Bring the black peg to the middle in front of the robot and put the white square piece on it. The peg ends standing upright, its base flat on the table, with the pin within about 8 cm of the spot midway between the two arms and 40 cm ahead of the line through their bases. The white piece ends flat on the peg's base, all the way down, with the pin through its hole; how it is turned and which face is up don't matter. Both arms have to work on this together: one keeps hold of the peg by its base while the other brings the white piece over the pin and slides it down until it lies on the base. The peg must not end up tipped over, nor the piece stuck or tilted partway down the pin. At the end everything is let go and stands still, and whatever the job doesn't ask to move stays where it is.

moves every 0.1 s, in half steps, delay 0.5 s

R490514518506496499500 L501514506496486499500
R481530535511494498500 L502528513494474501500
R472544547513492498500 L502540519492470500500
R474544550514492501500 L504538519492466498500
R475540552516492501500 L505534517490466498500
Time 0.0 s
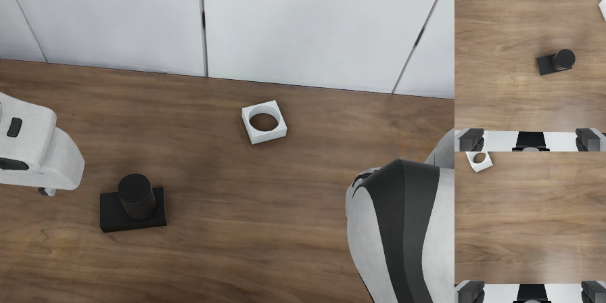C560 R559641304500600502599500489077e546574184 L434640317499600502600501491078e422575197

R476542548515492499500 L505534517490466498500
R474544550515492499500 L506536520492466498500
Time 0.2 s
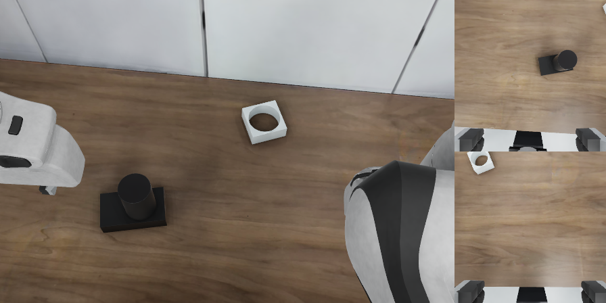C560 R558642306501600505600500491077e546574185 L434641317499600500600501498078e423574198

R474542550514492501500 L504538519493466496500
R474540550514492501500 L505538517493466496500
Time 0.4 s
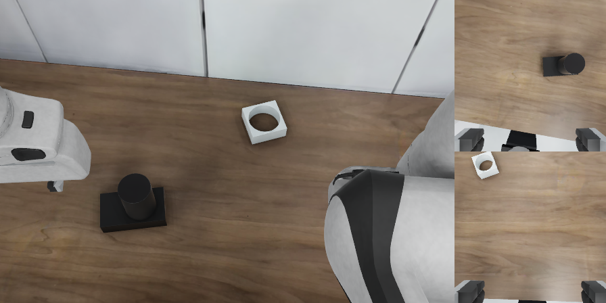C560 R555647311501600509600499494077e547572188 L434646319499600497599501510078e425572203

R474540550514492501500 L504538519493466496500
R474542550514492501500 L504536519493466494500
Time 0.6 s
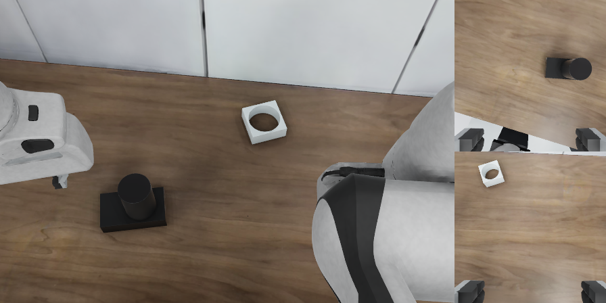C560 R553651316501599515600500497077e547571192 L435650321501600493597501523078e426570207

R474544550514492501500 L505536517493466494500
R474542550516492501500 L505536517493468494500
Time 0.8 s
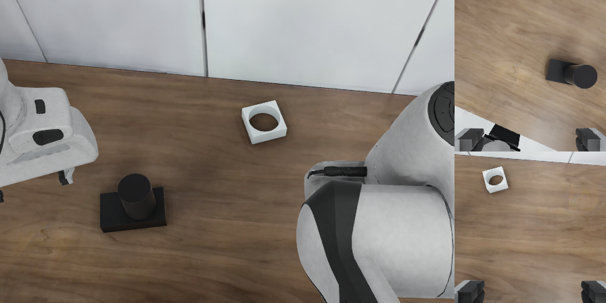C560 R550655321501598520600499500077e548569198 L435654322502600491593501535078e427569212

R474540550516492503500 L507538518493468494500
R476540550514492503500 L507538518495466493500
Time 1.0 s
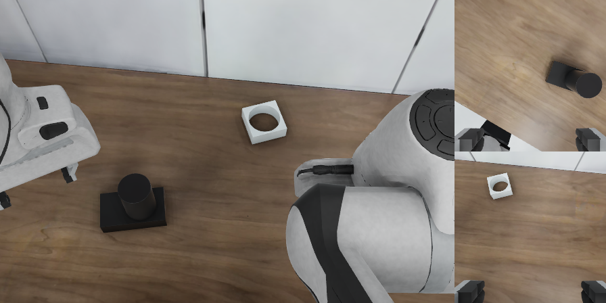C560 R546660328500596527600499503077e548567205 L435659324506599488586501550078e428568217

R475542552514492503500 L505538517495466493500
R475542552514492503500 L505538515495466493500
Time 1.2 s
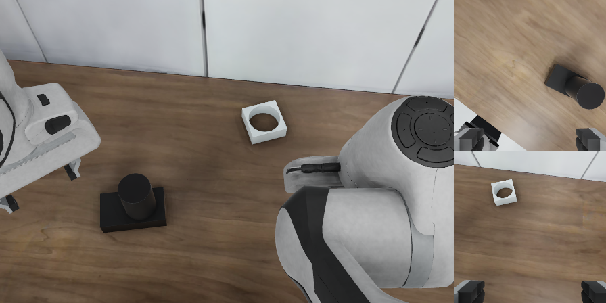C560 R544665333499595531600499506077e548566212 L436663326510599486579501561078e428567222

R476542550514492503500 L507538518496466491500
R476540550514492503500 L507540518498466491500
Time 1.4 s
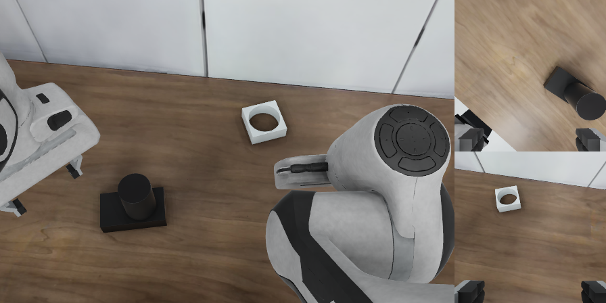C560 R542668336497593536600500508077e548566218 L436666327512598485573501568078e428566225

R476540550516490503500 L505540515498466491500
R479538543512492500500 L505540513498466491500
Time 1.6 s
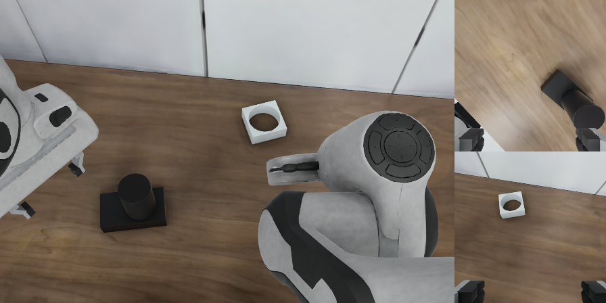C560 R538673343495591541599500512077e548566228 L437671329518597485561501579078e428566230

R485526534510494502500e517520558 L504522509499480496500
R484530538511494504500 L504522509499482496500
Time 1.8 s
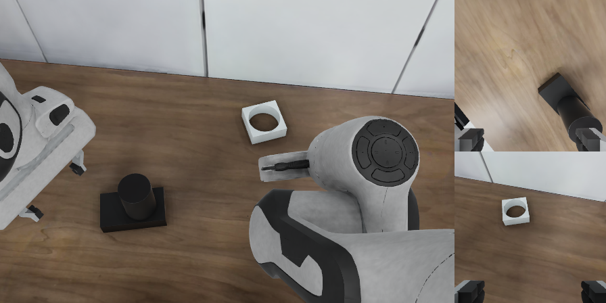C560 R536678348493589546599500515077e548568236 L437675331523596486550501586078e428566234

R481536543513492505500 L508528512498472491500
R473544552515492505500 L507542514498466489500
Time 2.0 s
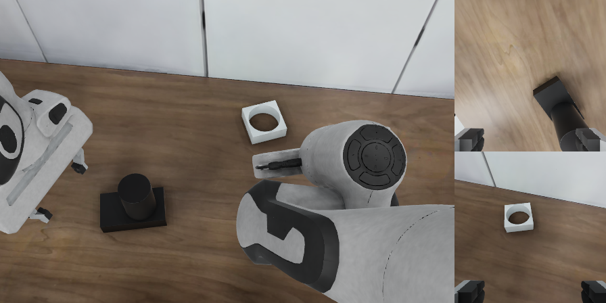C560 R533682352491586550598500518077e546570244 L438679332527596488539500592078e427566237

R481530533510496502500 L504530509501480496500
R491518525508496502500 L507516507501486496500
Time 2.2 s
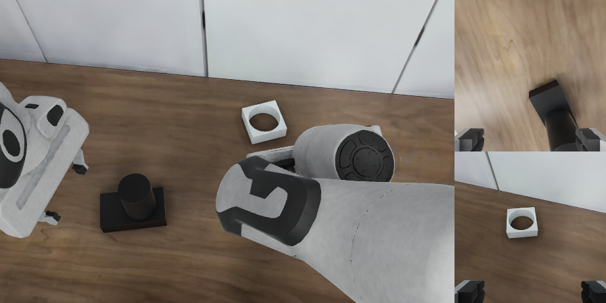C560 R532684355490585552598500520077e547571249 L438682333530595490532500595078e427566239

R489514524508494502500 L507512507501482496500
R487520526507496504500 L503518505501486496500
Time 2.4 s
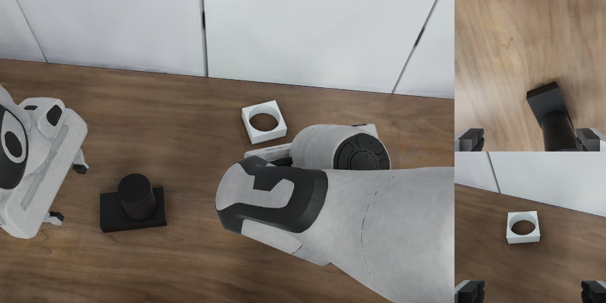C560 R530688360487582556597500523077e552576258 L439684334534594492520501598078e427566242

R494522517 L503518505500488498500
R493508513504498501500 L507514506501488496500
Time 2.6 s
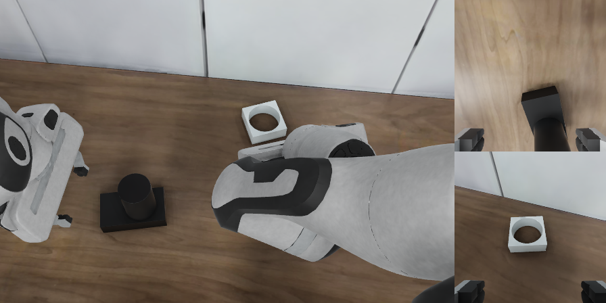C560 R528693364485579559597500525077e555579265 L439689336536593495512500599078e427567245

R493506515504496501500 L505518505501486496500
R495514515504496501500 L505520503501486496500
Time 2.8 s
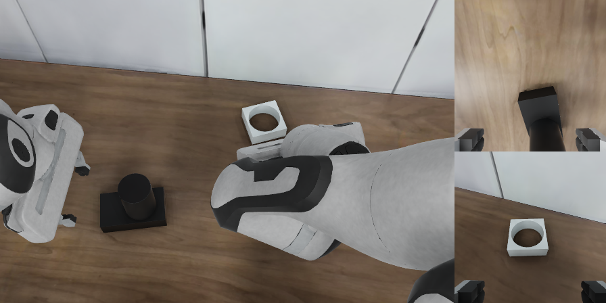C560 R527693366484578560597500526077e557581267 L439689336537593497507500600078e427567246

R497516514 L505516505501488496500
R496510511 L505514505501490496500
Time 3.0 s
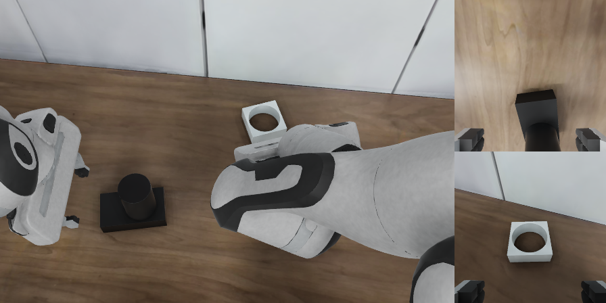C560 R526696368483577562596500527077e559584271 L440691336538592499502500600078e427567247

R496508509502500500500 L505510503500492498500
R496508509 L504512503
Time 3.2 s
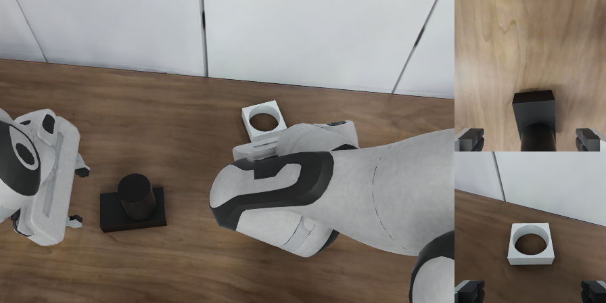C560 R525696369482576563596500528077e560586273 L440693337540592501496500600078e427567249

R496512511 L506512501
R496510511 L504512503
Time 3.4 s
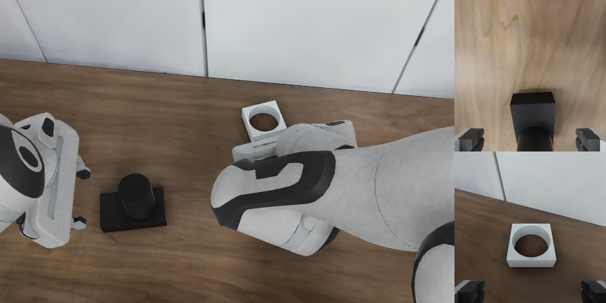C560 R525698370481575563596500529077e561587274 L440694337541591503492500600078e427568250

R498504508 L502506502
hold
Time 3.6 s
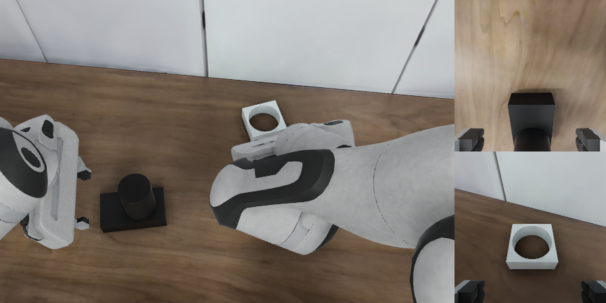C560 R524699371481575563596500529077e561589276 L441695338542591505488500599078e427568252

hold
hold
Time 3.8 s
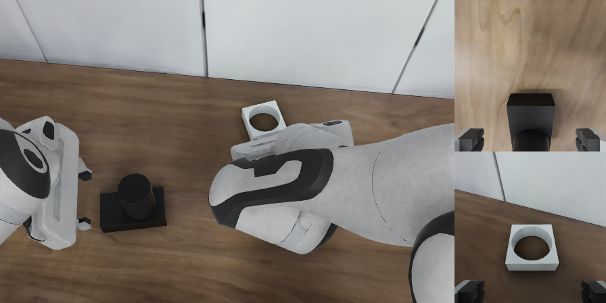C560 R524700372481575564596500529077e561590277 L441697338542591505487501599078e427568253

R498512512 L507514504
R495522524 L513528505
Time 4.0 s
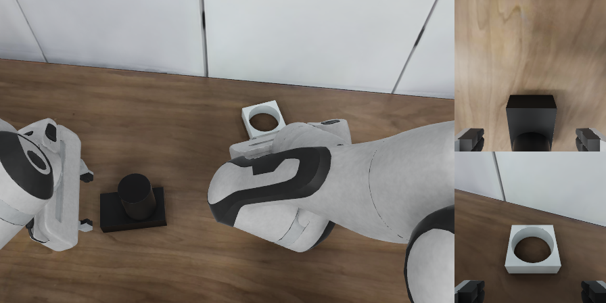C560 R524700373481575564596500529077e561590278 L441697338542591505487501599078e427568253

R491534533 L517542506
R491536535 L517544506
R492530529 L513536505
R493524523 L512532502
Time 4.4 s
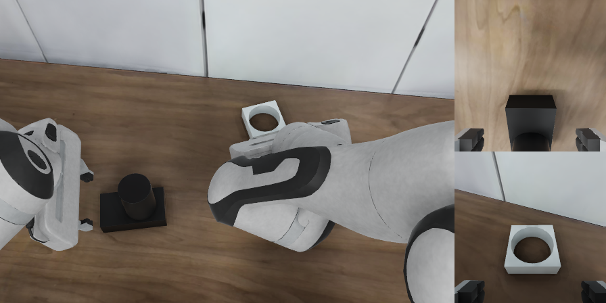C560 R524701373481575564596500529077e561591278 L442698338542591505487500599078e427569254

R494520519 L509526504
R494520517 L507524504
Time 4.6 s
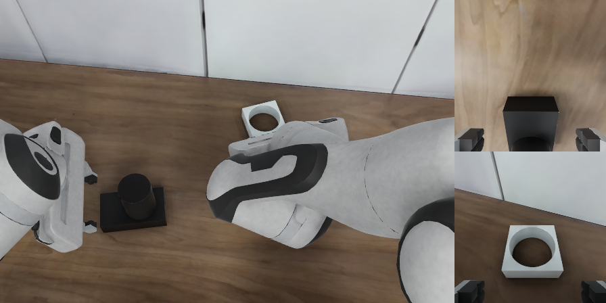C560 R523704376481575564596500529077e560594281 L444702338542591505488501599078e428570258

R494518517 L507520504
R497516516 L508518502
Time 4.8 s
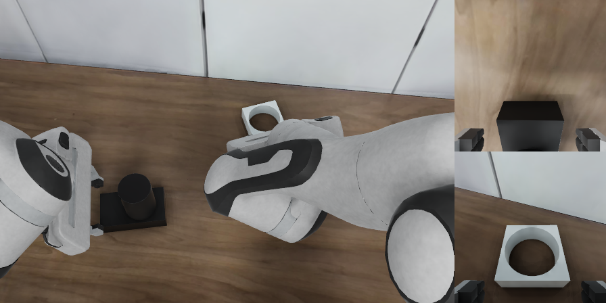C560 R522708380481575564596500529077e559597284 L445706338542591505488501599078e428571262

R498510510 L506512501
R499508506 L504510503
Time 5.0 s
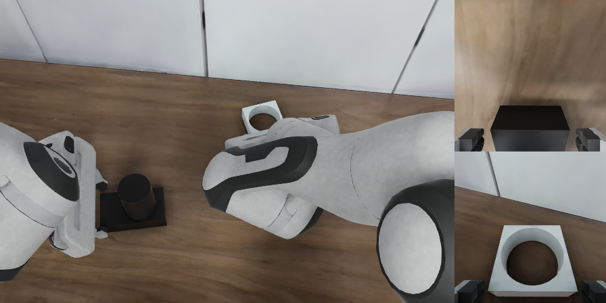C560 R521709381481575564596500529077e559599286 L446708338542591505487501599078e429572265

R499504504500500500482 L502504502502500498477
R500502502500500500482 L500502500502500498477
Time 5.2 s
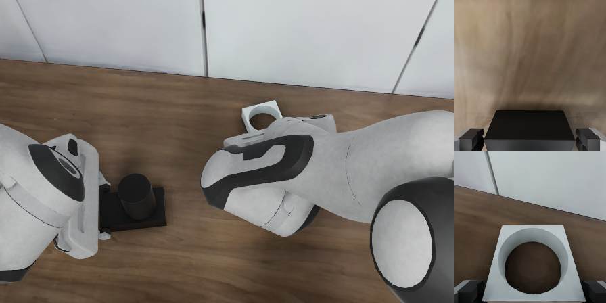C560 R521712383481575564596500529077e558602287 L446711339542591505487501599078e429573267

R500502502500500500488 L500502500500500500490
R500502500500500500488 L500500500500500500490
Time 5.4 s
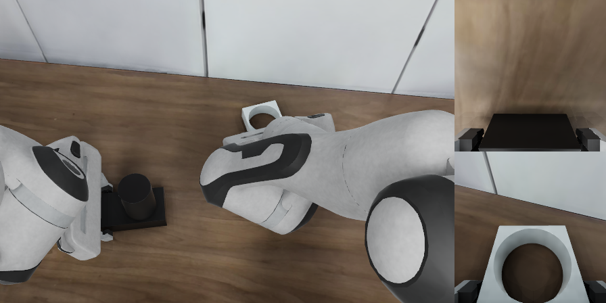C560 R521712384481574564596500529077e558603288 L447712339542591505487501599078e429574268

R500502500500500500488 L500500500500500500490
R500486500 L500492500
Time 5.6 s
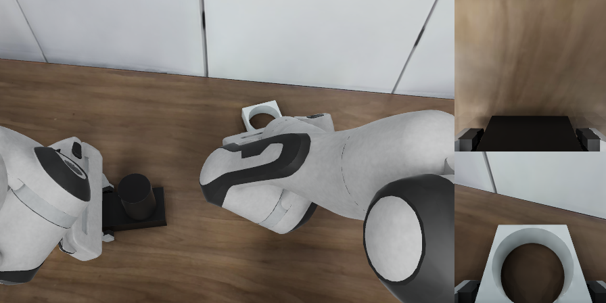C560 R520713384481574564596500529072e557603289 L447713339542591505488500599065e429574269

R500470500 L500482500
R500448500 L500472500
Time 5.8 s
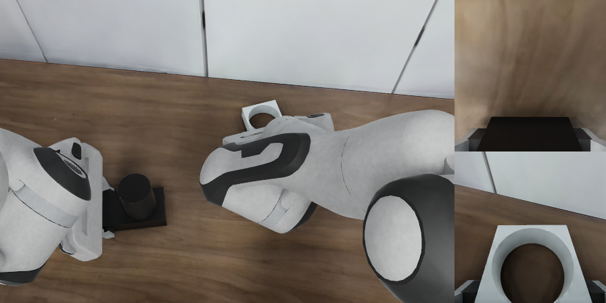C560 R520713384481574564596500529072e557603289 L447713339542590506487500599065e429574269

R498440498 L498466498
R499464496 L498480498
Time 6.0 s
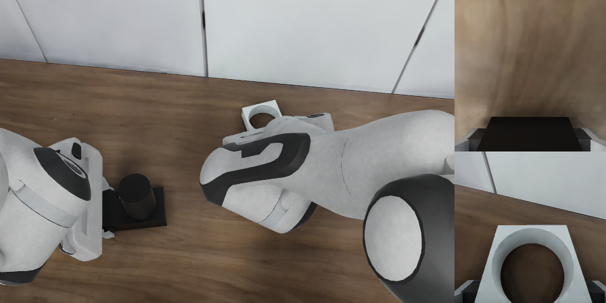C560 R520713384481574564596500529072e557603288 L447713339542590506487500599065e429574269

R501492496 L500494498
R503506496
hold
